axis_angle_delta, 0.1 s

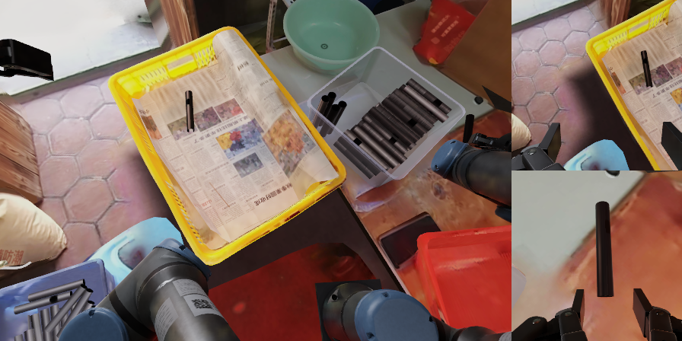R 397 -651 80, 49 -23 -84, -43 -91 0, 45. L 367 309 425, 48 2 -87, 0 -100 -2, 88. Camera 69 4 760, 38 -5 -92, -6 -100 3

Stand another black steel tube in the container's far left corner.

right position: 0.0 0.0 0.0; rotation: 0.09 -0.91 -0.40 0.1; gripper: 4.6
